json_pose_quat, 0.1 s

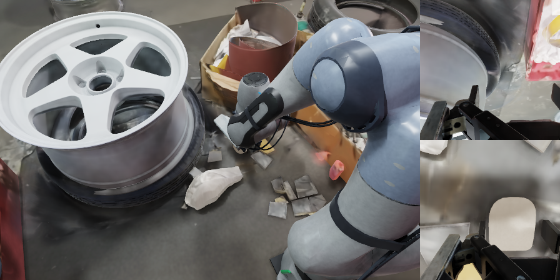R 459 -317 9, 0 0 -100, 97 22 0, 70. L 352 356 402, 49 0 -87, 2 100 2, 88. Camera -2 3 884, 51 -20 -84, -38 -93 0
{"right": {"position": [0.459, -0.317, 0.009], "rotation": [0.001, -0.623, -0.782, -0.001], "gripper": 0.070}, "left": {"position": [0.352, 0.356, 0.402], "rotation": [0.251, 0.014, 0.968, 0.006], "gripper": 0.088}}

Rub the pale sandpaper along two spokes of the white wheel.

{"right": {"position": [0.457, -0.318, 0.012], "rotation": [-0.001, -0.623, -0.782, 0.000], "gripper": 0.071}}
